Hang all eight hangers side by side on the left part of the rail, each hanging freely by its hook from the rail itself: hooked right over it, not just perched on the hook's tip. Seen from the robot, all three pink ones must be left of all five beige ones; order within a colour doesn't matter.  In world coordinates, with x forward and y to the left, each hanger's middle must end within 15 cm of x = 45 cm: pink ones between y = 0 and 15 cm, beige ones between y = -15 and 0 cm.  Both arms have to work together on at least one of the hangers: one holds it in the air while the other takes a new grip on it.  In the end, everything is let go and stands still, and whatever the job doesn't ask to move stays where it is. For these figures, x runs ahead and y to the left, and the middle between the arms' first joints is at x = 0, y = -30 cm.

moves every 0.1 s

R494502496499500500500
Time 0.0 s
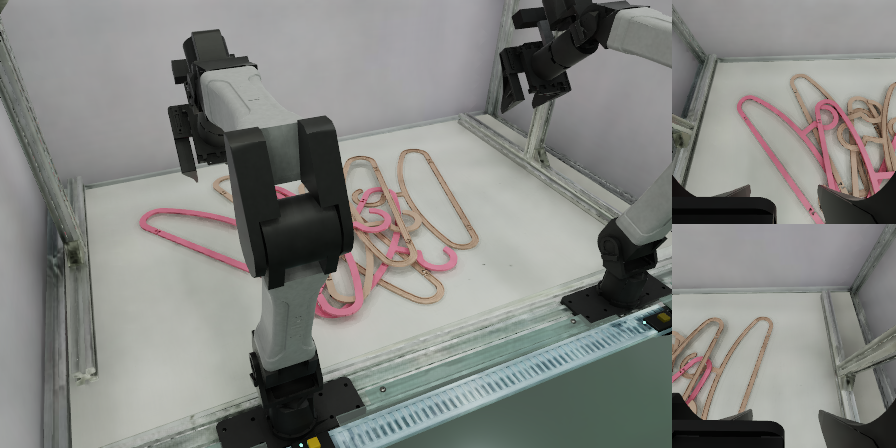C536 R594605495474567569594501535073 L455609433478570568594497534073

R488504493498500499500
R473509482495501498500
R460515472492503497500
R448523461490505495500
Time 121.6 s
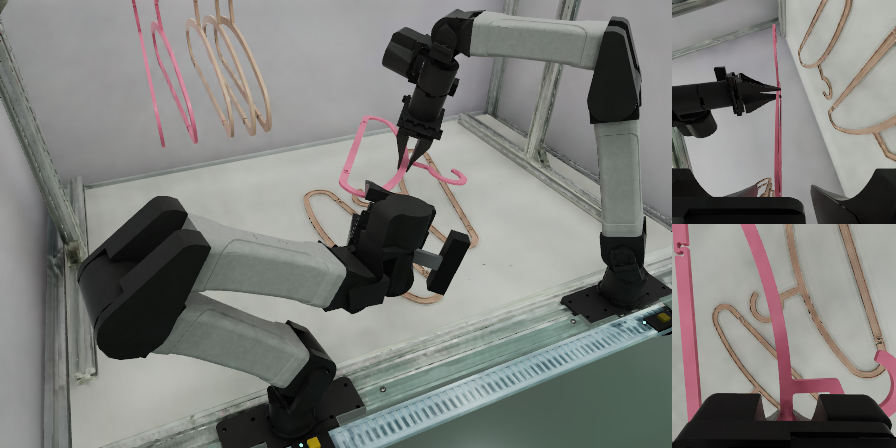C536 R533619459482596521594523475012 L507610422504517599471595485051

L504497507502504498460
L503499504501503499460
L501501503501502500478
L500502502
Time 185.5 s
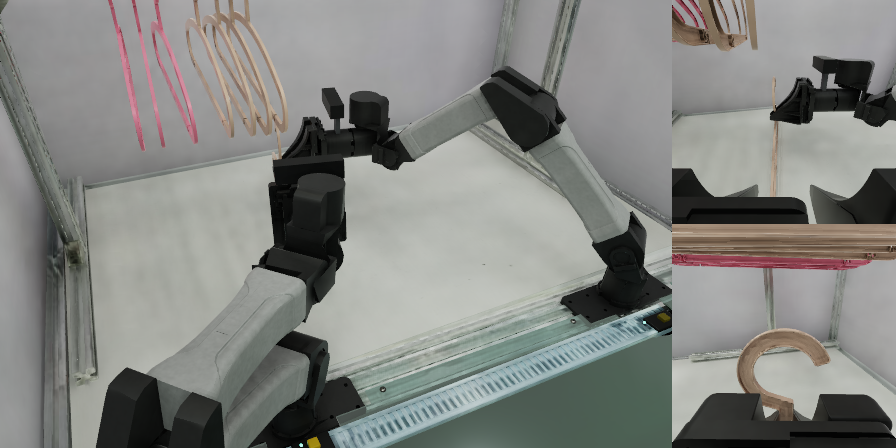C536 R471627472402501482482502598012 L490621422489514598599497512056

R508466522499505500490 L505495506507506502500
R515452533499506499490 L502499503504503502500
R522438544499508500490 L499504501
R526428542498507500490 L497508501
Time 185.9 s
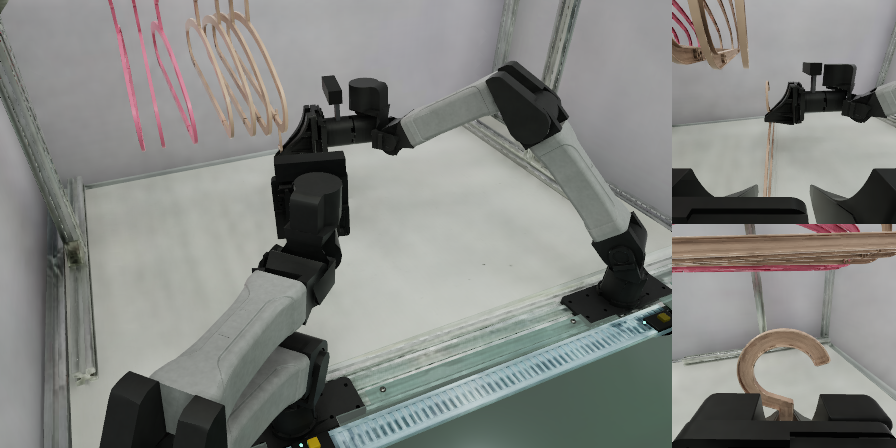C536 R472622480401505487487505599012 L492618423494508599600496507056

R527423532498504501490 L496509500499499503500
R521432512497501502490 L496508500
R515447496496498501490 L497504500
R511467489496497500490 L498502500
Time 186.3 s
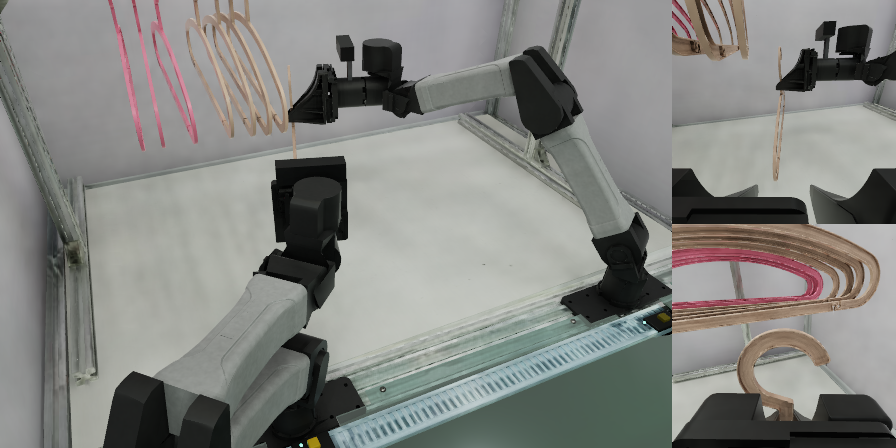C536 R477607489400503492492506600012 L491620423493509599600498507056

R509479489496497499490
R508482490497497500490
R508480491499497501490
R507477491500497502490
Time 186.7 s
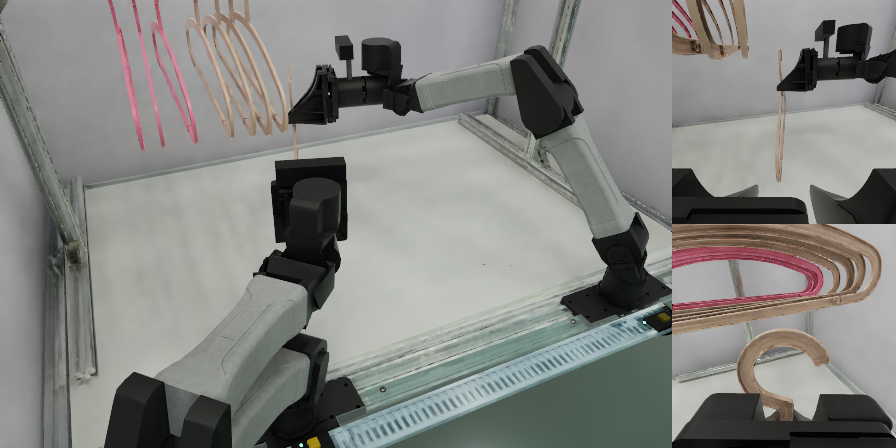C536 R477608488401505491492509599012 L491620423493509599600498508056

R507477491500497502490
R507477493500498502490
R506480495501499503490
R503487497
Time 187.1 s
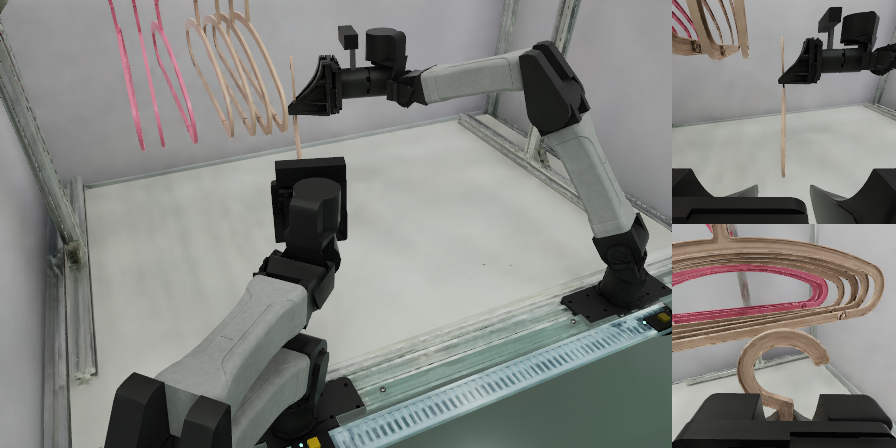C536 R479601486401503489489509599012 L491620423493509599600498508056

hold
R499509502
R499512502
R499512502
R499512502
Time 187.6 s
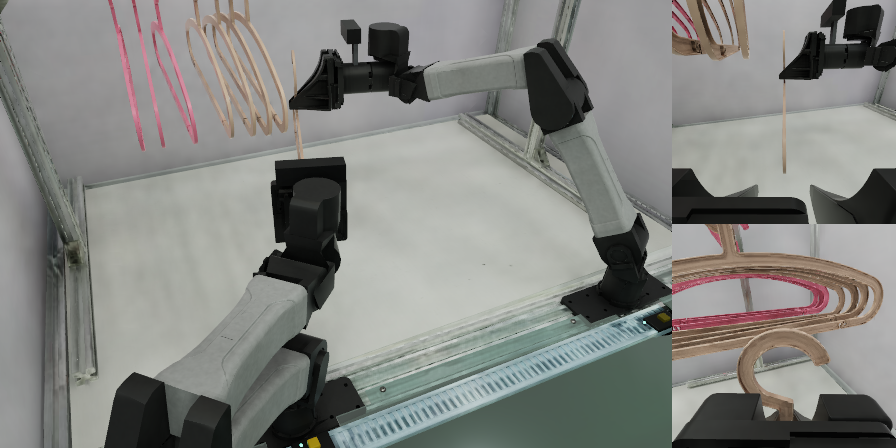C536 R479599485401502489489508599012 L491620423493509599600498508056

R499510502
R498508502
R498506502
R498505502
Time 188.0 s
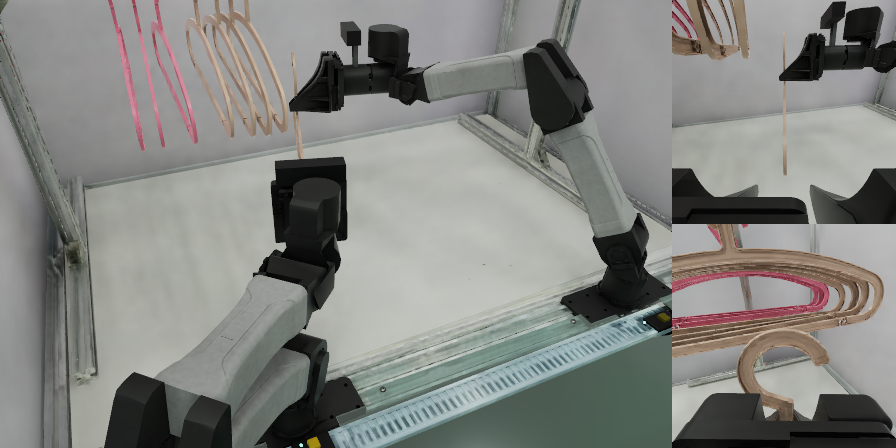C536 R479600485401502489489508599012 L491620423493509599600498508056

R498506502
R499506502
R499507502
R499507502
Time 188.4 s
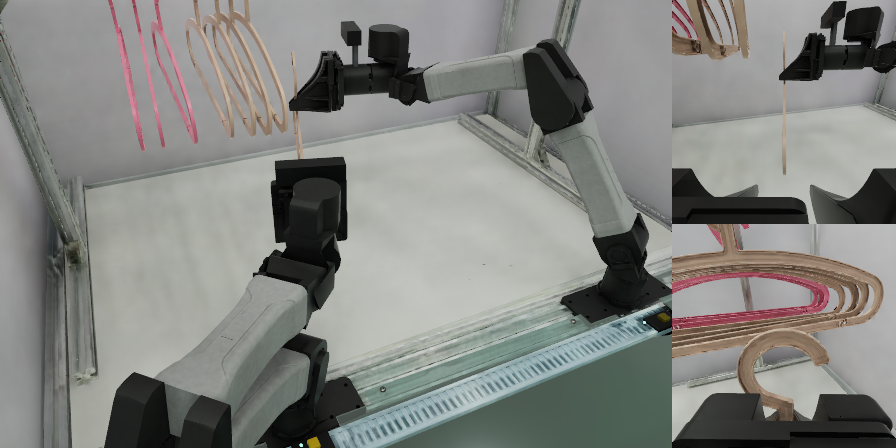C536 R479600485401502489489508599012 L491620423493509599600498508056

R499506501
R499506501
R499504501
R499502501
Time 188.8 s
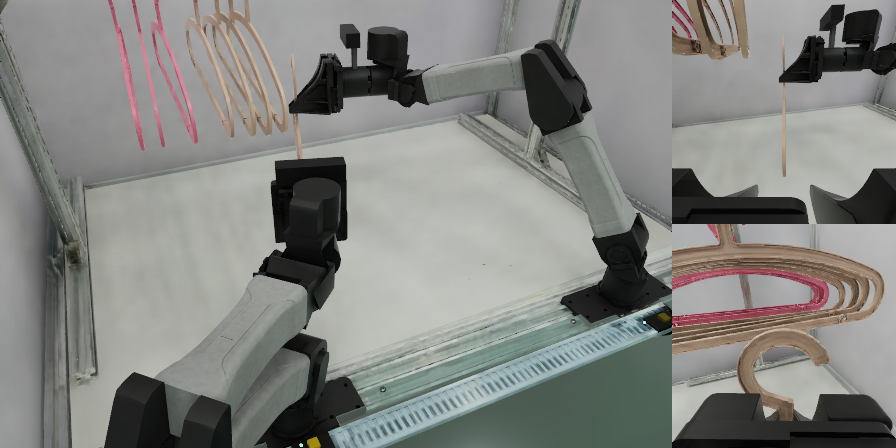C536 R479601486401502489489509599012 L491620423493509599600498508056

hold
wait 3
L500500502
L500501503
L500501508
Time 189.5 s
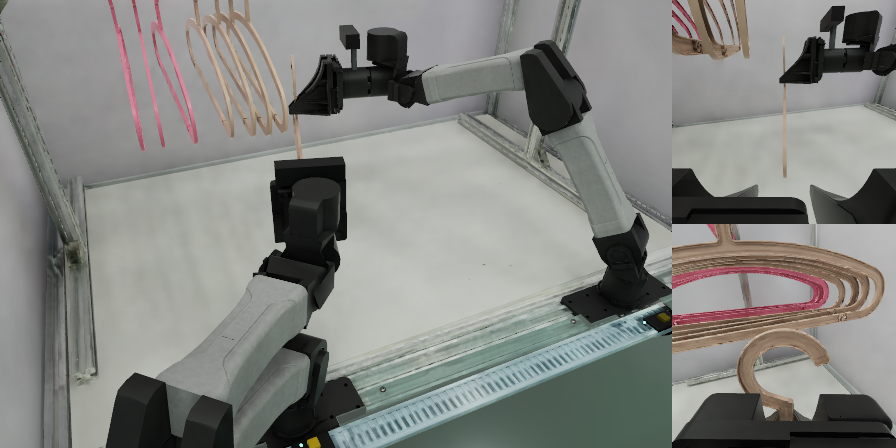C536 R479602486401503489489509599012 L491621423492509599600498508056

L500501512
L500501517
L500498520
L501494521503502499500
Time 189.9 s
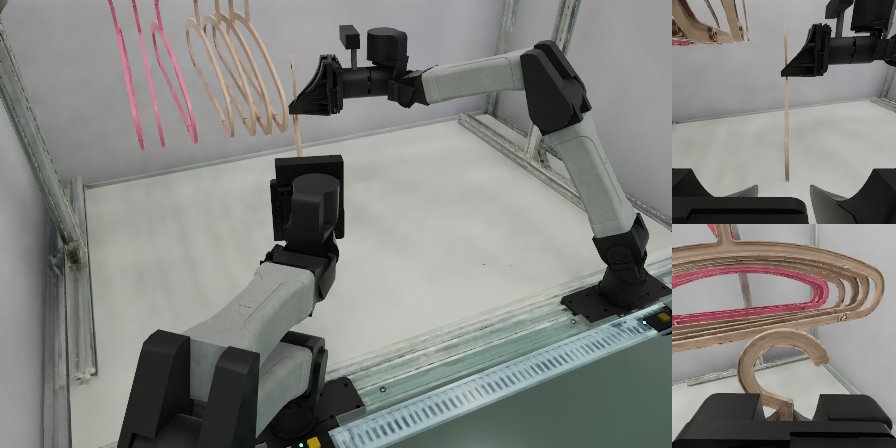C536 R479602486401503489489509599012 L489624428491513599600499509056

L502491522504502499500
L503488521505502499500
L503485520506502499500
L502482517507502499500
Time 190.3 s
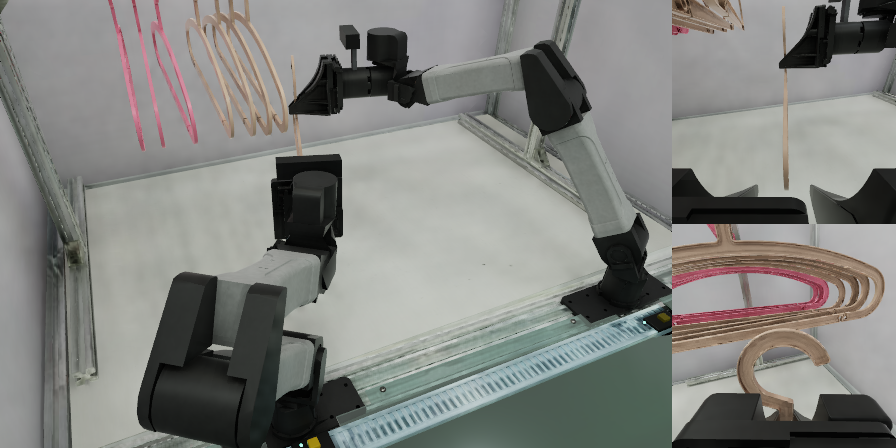C536 R479602486401503489489509599012 L489627432491516598600500509056

L502480515507501499500
L503477511507501499460
L503479509506501499460
L502480508506501500460
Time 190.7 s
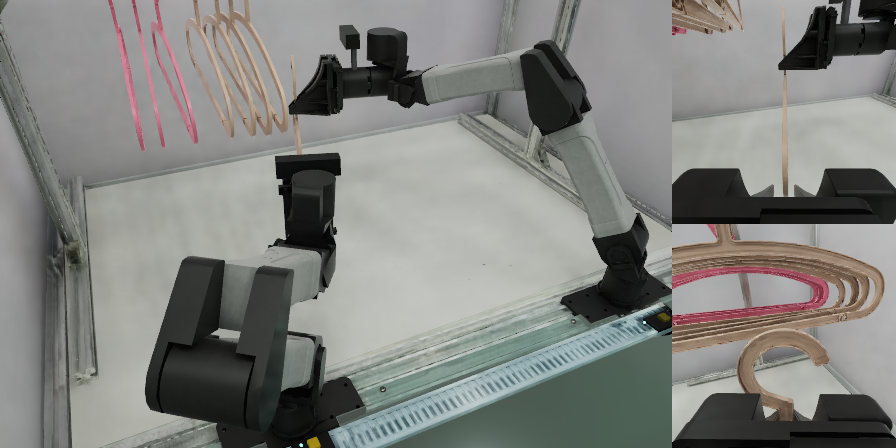C536 R479602486401503489489509599012 L489627434492515599600499508022

L502480507505501500478
L501481507505500500500
L501482507505500500500
L501482506505500500500
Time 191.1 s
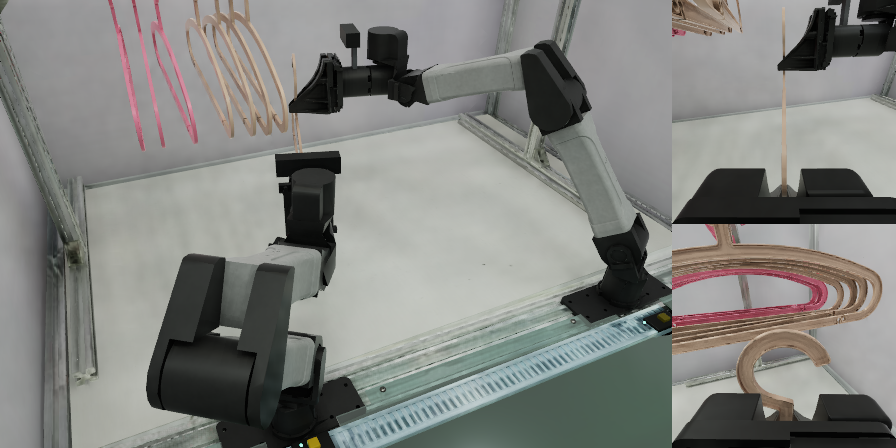C536 R479601486401502490490508599012 L489626435492514599600499508003

L501483505505500500497
R500503498 L501485504505500500497
R500504498 L501486504504500499497
R500504498 L501487503504500499497
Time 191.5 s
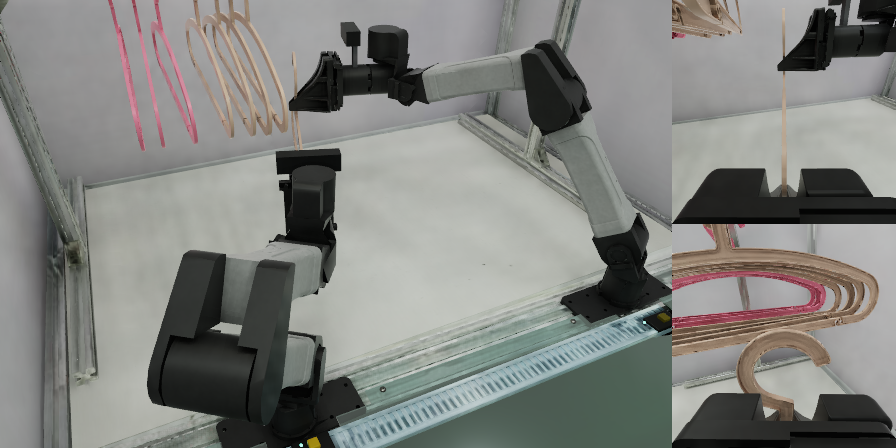C536 R479600487400502490491508599012 L489625435492514599600499508003

R500504497 L501487503504500499497
R500504496 L501489502504500499497
R500504496 L501489502504500499497
R500505496 L501490502504500499497
R500504496 L500491502504500499497
R500505496 L500491502504500499497
R500505496 L500492501503500499497
R500504496 L501492501503500499497
R500505496 L501492501503500499497
R500505496 L501492501503500499497
R500505496 L500493501503500499497
